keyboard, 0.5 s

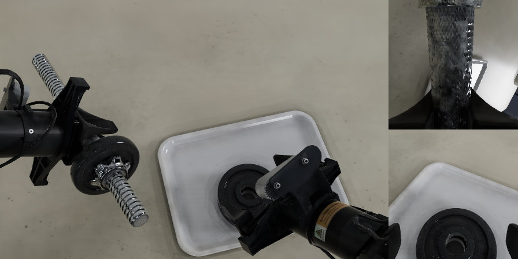R 85 628 259, -54 60 59, 74 0 67, 99. L -130 605 329, 70 63 33, 45 -75 48, 21. Camera 707, 0 87 49, 100 0 0

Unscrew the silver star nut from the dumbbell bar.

R> a28 r29 w38 k4 e4 j3 L> x21
